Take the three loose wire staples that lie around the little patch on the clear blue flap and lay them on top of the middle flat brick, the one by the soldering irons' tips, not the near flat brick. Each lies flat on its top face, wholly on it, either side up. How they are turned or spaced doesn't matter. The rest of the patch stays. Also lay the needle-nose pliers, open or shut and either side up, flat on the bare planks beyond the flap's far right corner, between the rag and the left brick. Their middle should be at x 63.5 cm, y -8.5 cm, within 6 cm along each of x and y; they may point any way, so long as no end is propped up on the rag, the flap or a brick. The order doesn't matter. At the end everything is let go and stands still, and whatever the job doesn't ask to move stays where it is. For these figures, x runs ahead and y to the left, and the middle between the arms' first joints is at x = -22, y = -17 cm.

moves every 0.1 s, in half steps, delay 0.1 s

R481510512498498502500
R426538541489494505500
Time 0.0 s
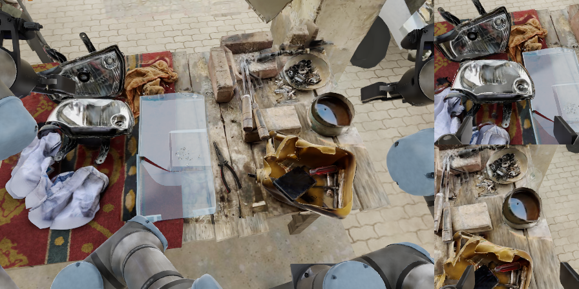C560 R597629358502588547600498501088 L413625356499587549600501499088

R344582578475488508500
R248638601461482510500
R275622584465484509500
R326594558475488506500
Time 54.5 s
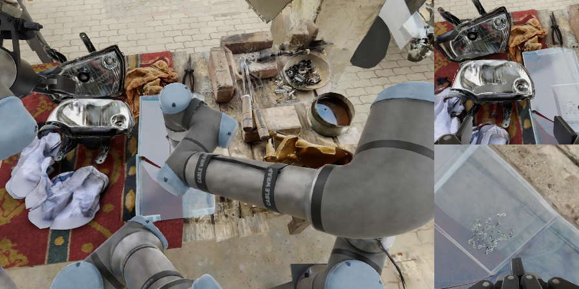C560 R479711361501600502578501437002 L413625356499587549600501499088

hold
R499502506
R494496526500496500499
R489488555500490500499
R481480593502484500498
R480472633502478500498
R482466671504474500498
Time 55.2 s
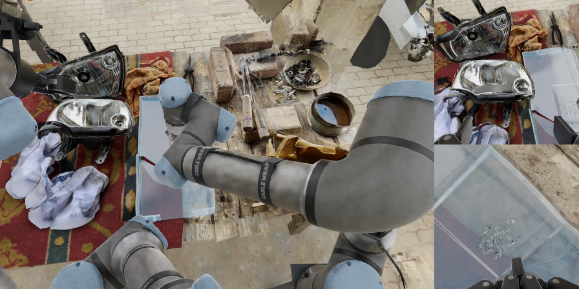C560 R478710366500600502580501440002 L413625356499587549600501499088

R489460708504468500498
R504458737506464501498
R524456763506460501499
R525468707506468501498
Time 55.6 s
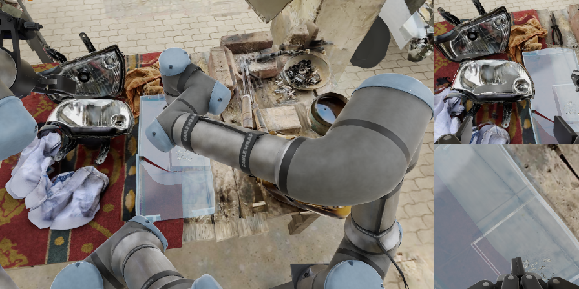C560 R476705390499600504587502450002 L413625356499587549600501499088

R546468719506466501498
R567470729506464499498
R595470754508460497498
R584476703506468497498
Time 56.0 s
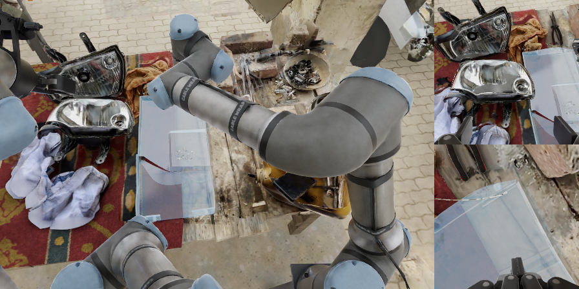C560 R481701417498600506593504464002 L413625356499587549600501499088

R605478709506468497498
R625480707506466497498
R649482713509464495498
R623488666506472497498
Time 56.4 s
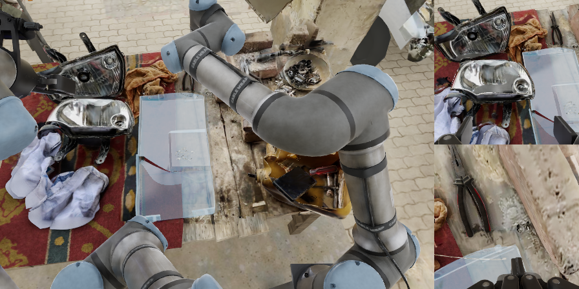C560 R493698443498600509597504478002 L413625356499587549600501499088

R636490659507470495499
R641492646507472495499
R648494638505472494499
R645496624505474494499
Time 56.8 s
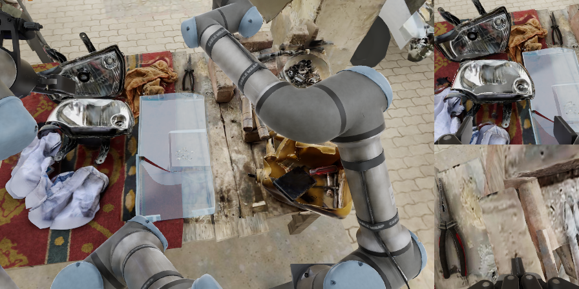C560 R509696464499599512600503491002 L413625356499587549600501499088

R627498602505478494498
R598500573502484496498
R564502546502490496498
R538502526500494498498
